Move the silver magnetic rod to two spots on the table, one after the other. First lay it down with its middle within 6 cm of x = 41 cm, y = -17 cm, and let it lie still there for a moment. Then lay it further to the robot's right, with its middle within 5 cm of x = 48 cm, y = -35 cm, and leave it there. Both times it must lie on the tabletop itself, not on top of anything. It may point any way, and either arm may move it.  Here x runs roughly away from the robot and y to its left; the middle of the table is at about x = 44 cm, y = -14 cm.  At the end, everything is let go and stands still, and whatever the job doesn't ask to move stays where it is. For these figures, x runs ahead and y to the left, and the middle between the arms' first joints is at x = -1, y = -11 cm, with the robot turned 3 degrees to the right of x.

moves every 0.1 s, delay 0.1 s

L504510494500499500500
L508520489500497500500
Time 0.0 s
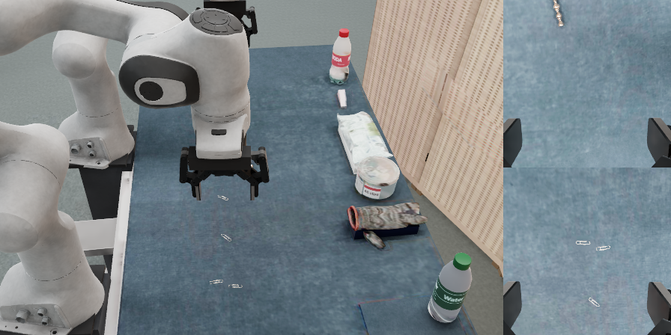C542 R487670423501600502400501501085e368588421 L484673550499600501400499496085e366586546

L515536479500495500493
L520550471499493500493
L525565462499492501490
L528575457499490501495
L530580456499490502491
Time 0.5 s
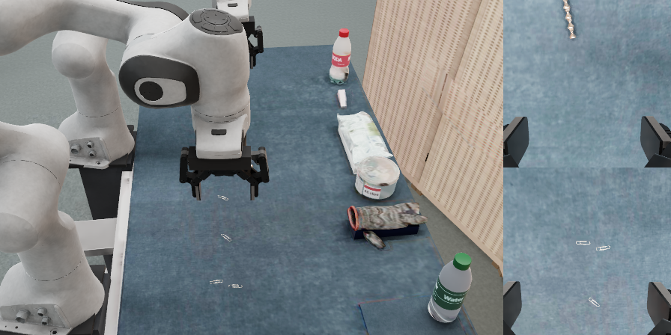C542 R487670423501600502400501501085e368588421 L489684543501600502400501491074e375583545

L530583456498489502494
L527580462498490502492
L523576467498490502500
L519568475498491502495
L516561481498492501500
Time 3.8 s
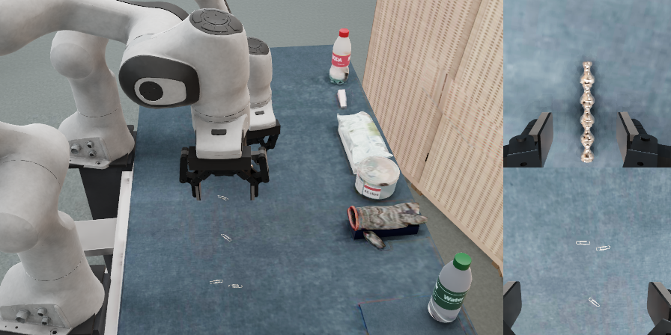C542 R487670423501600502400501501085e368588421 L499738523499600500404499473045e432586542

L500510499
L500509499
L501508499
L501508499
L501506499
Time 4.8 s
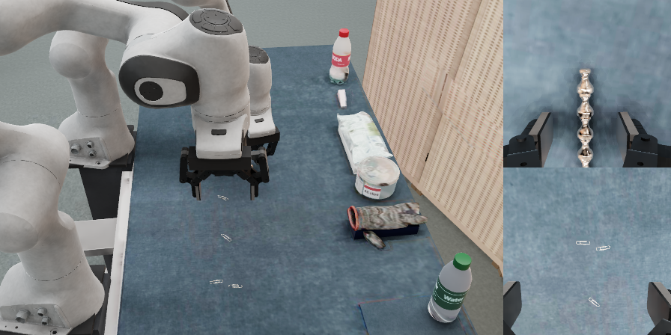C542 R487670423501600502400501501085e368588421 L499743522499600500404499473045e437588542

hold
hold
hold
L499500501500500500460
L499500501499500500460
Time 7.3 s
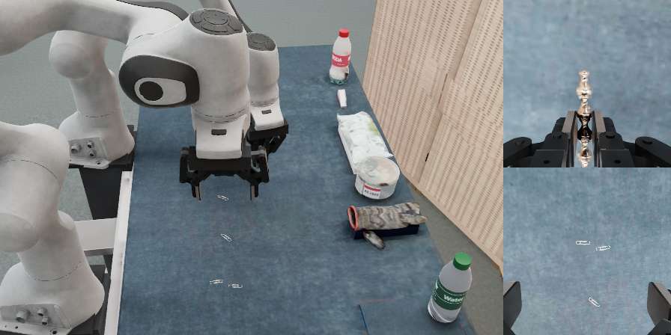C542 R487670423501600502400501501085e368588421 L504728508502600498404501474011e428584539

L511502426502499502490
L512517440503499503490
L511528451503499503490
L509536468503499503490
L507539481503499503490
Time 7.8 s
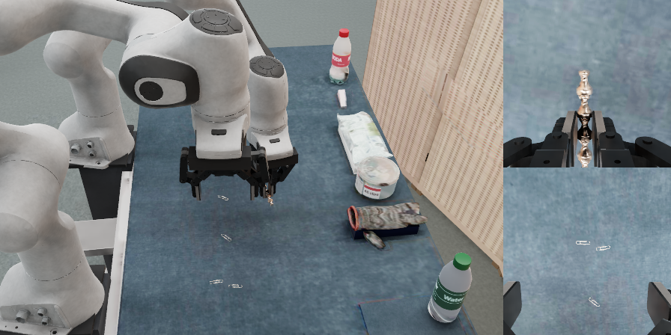C542 R487670423501600502400501501085e368588421 L508730483501600497403501474011e436589533

L506534491503499501490
L506527496
L504518498
L503512498
L503506498
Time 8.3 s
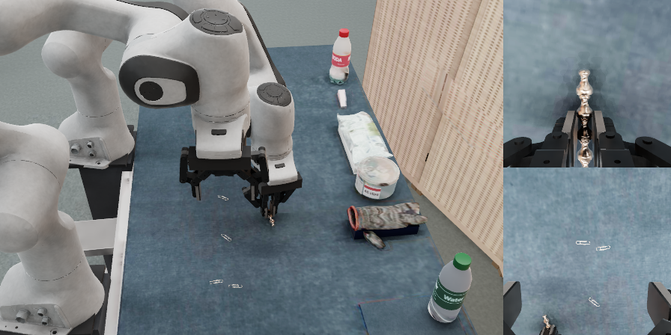C542 R487670423501600502400501501085e368588421 L509741480498600498404498473011e446595530

L502504498
L502501499
L502501499
L501501499
L501501499
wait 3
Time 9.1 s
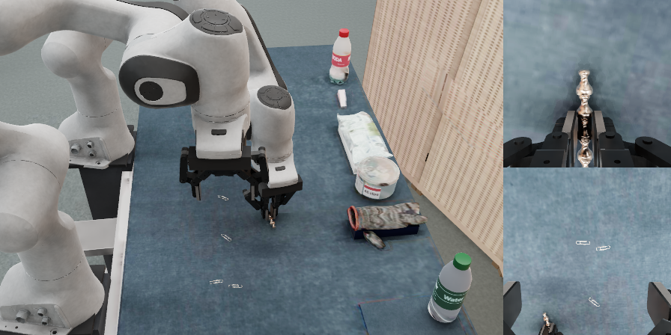C542 R487670423501600502400501501085e368588421 L509743480499600499404498473011e447596529

hold
L501501499501499500533
L501501500500499500533
L500501500500500500532
L499501500500500500523
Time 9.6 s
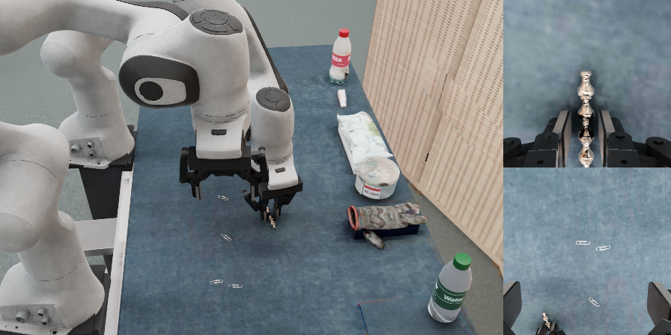C542 R487670423501600502400501501085e368588421 L509743480500600500404500473025e447596528

L499500500500500500515
L499499500500500500507
hold
L500498501
L500498501
L500498501
L500498501
L500498501
L499498501
L499498501
L499498501
L499498501
L499498501
L499498501
L499498501
L499498501
L499498501
hold
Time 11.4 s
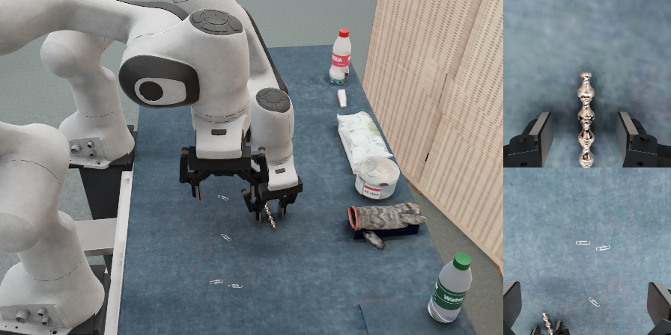C542 R487670423501600502400501501085e368588421 L510743479500600500404500473044e447597528

hold
L498500501
L498500501
L498500501
L498500501
L498500501
L498500501
L498500501
hold
L499500500500500501460
L500500500500500501460
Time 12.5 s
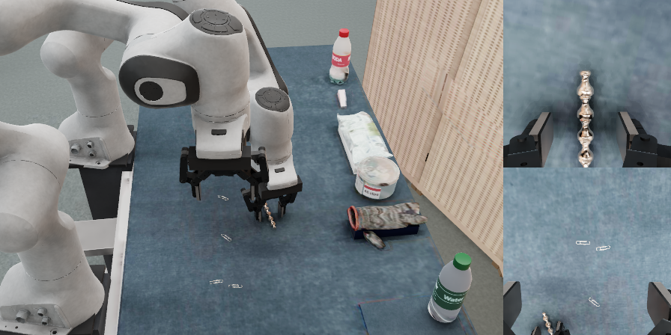C542 R487670423501600502400501501085e368588421 L509743480500600500404500473042e447596528

L500500500500500501460
L500500500500500501468
L500501500500500501477
L500501500500500501486
L500501500500500501489
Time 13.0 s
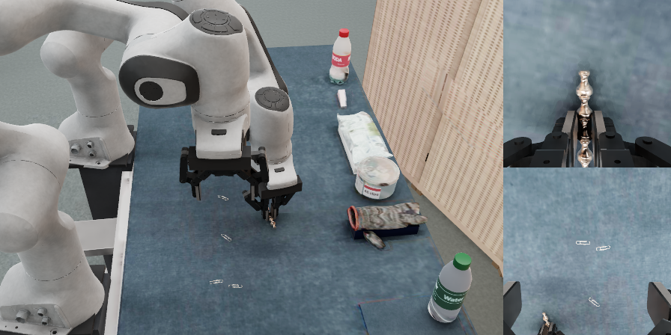C542 R487670423501600502400501501085e368588421 L509743480500600500404500473011e447596528

L500501500500500501489
L500501500500500501489
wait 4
L500493499
L501484498
L506474489
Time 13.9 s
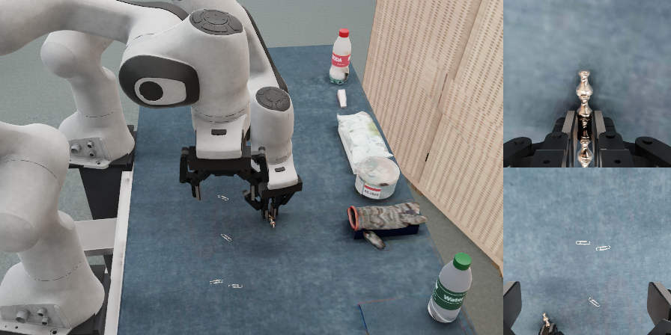C542 R487670423501600502400501501085e368588421 L509742480499600500404499472011e447596528

L512465480
L521466462
L527472448
L533484435
L536495427
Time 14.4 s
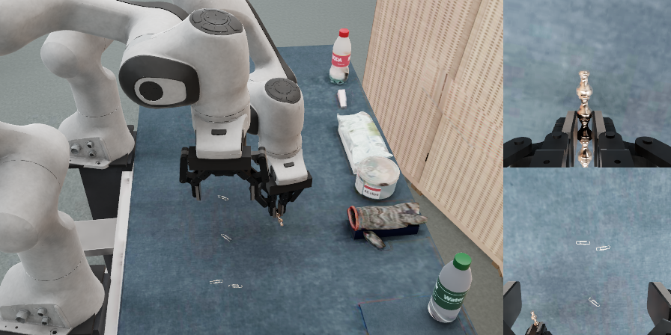C542 R487670423501600502400501501085e368588421 L514731471499600500404500474011e445595527

L537506425
L538513426
L537520435
L536524443
L531530456
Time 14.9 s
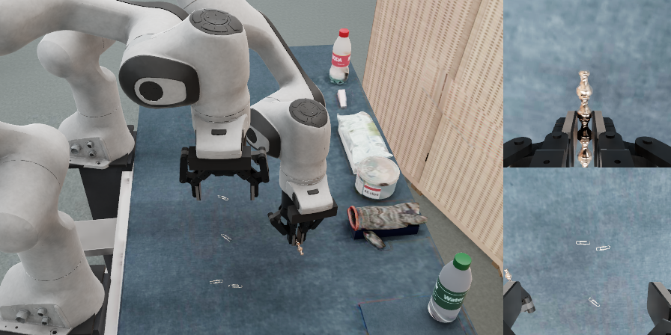C542 R487670423501600502400501501085e368588421 L523729447498600499403498474011e452604519

L527534467502499498490
L521533479502499498490
L516529487502499497490
L512523492502499497490
L511517495502499496490
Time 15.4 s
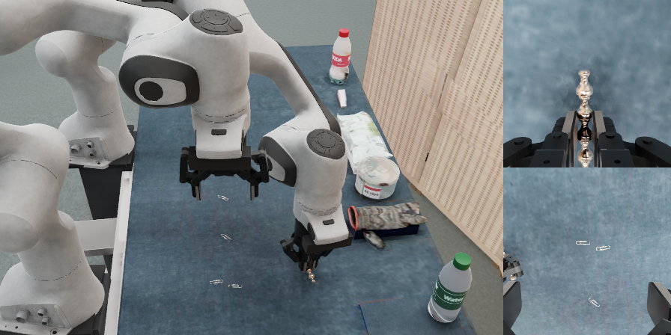C542 R487670423501600502400501501085e368588421 L528739438496600498404496474011e458615512

L510512495502499496490
L509510494502499496490
L509508494501500496490
L508507494501500496490
L508506495501500496490
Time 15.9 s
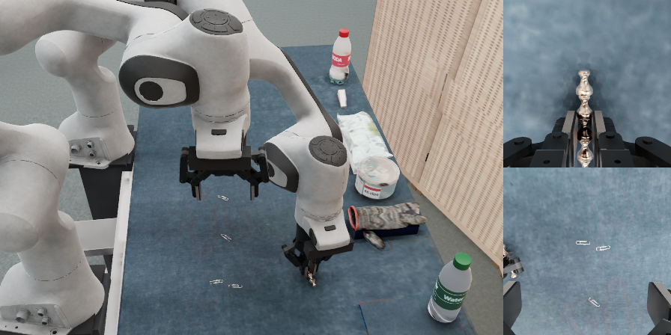C542 R487670423501600502400501501085e368588421 L529741438496600499404496473011e460617511

L508506495501500496490
L508506495501500496490
L508506495501500496490
L508506496501500496490
L508506496501500496490
L506506495501500496490
L506505495501499497490
L506504496501499497490
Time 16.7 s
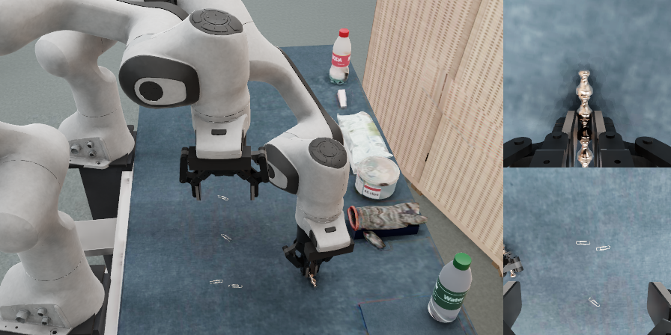C542 R487670423501600502400501501085e368588421 L529742438497600500404497473011e460618510

L506504496500499497490
L505504497500500497490
L505504497500500497490
L505504497
L505504497
L505504497
L505504497
L504503497
L503502497
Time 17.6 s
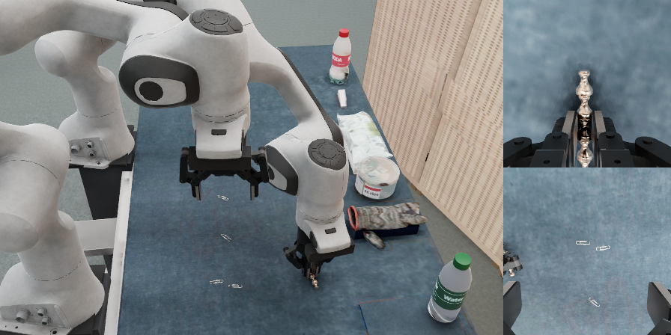C542 R487670423501600502400501501085e368588421 L530742437498600500404498473011e460618510

L502501497
L502501498
L502501499
L501501499
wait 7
L501501500500500500540
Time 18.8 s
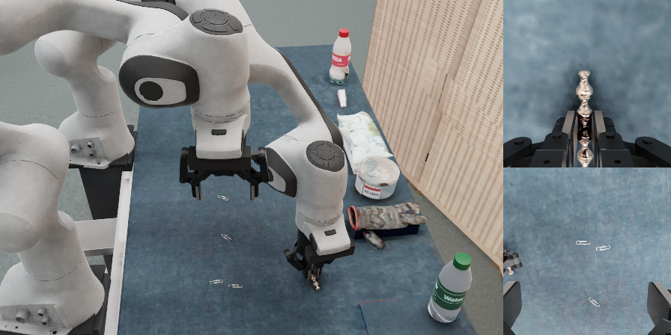C542 R487670423501600502400501501085e368588421 L530743436500600500404500473011e460619509

L501501500500500500540
L501500500500500500540
L500499500500500500539
L499496500500500500531
L499494500500500500522
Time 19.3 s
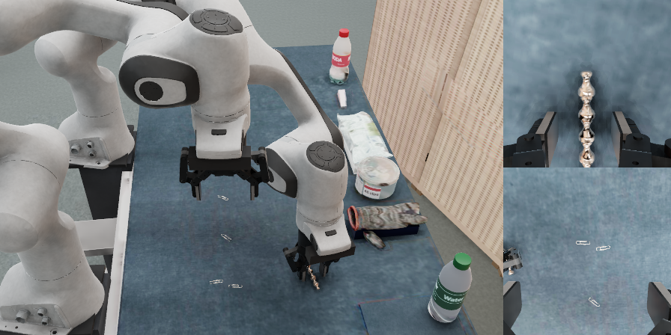C542 R487670423501600502400501501085e368588421 L531743436500600500404500473042e460619509

L499481501501500500522
L499469501501500500514
L498452502501500501517
L495439504501500502512
L492436506502500502514
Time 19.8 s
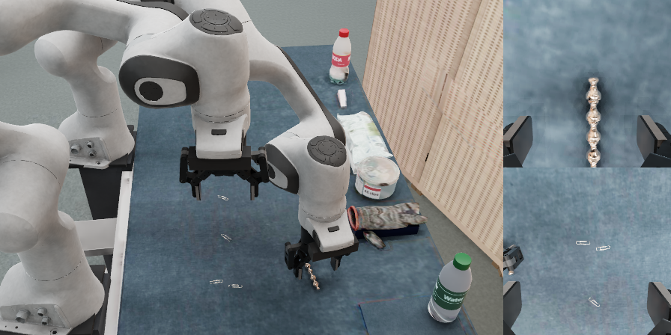C542 R487670423501600502400501501085e368588421 L533737435502600499404502473075e459617510

L490439506501500503506
L487457507501500504505
L486475507501500505500
L486489507500500505500
L486495507500500505500
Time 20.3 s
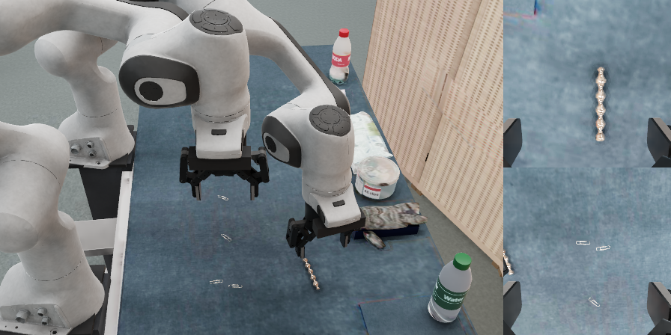C542 R487670423501600502400501501085e368588421 L534721435504600500404504473085e454610512

L486496507500500505500
L487495506500500505500
L487495506500500505500
L487495506500500505500
L487495506500500505500
L487495506500500505500
L489494506500501504500
L492494505
L495494505
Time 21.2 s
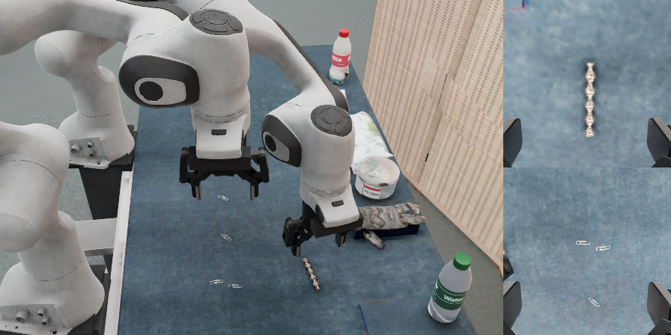C542 R487670423501600502400501501085e368588421 L532722435500600500404500472085e454610512

L497496504
L497497503
L497497503
L497497503
L498497503
L498497503
L498497503
L498497502
L498497502
L498497502
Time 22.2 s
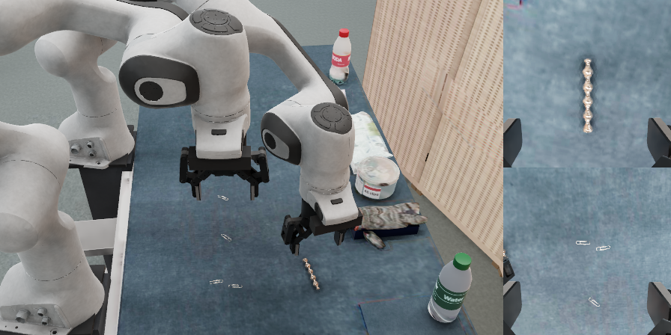C542 R487670423501600502400501501085e368588421 L531721436500600500404500472085e454609513

L498497502
L498498502
L498498502
L498498502
L499498502
L499498502
L499498502
L499498501
L499499501
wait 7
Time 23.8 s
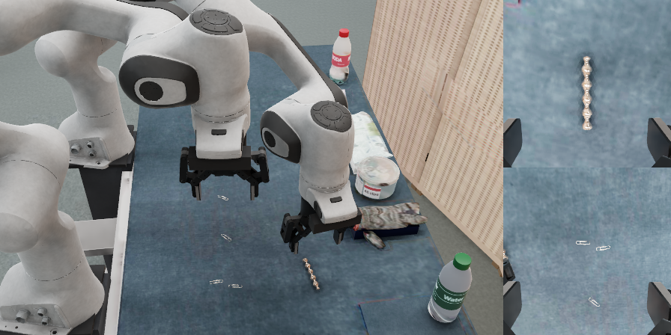C542 R487670423501600502400501501085e368588421 L531721436500600500404500473085e453609513

hold
hold
hold
hold
hold
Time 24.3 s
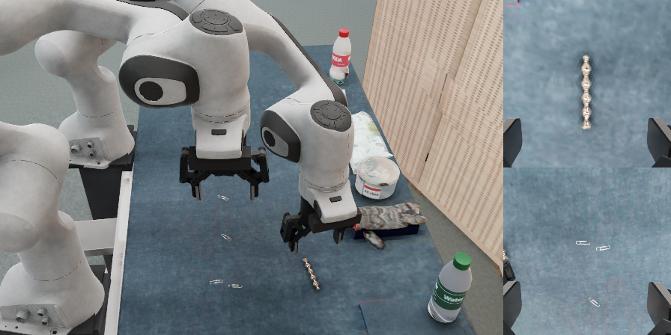C542 R487670423501600502400501501085e368588421 L531720437500600500404500473085e453608513

hold
hold
hold
hold
hold
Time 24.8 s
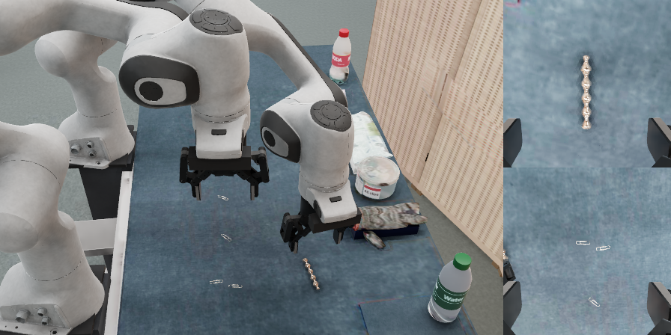C542 R487670423501600502400501501085e368588421 L531720437500600500404500473085e453608513

done
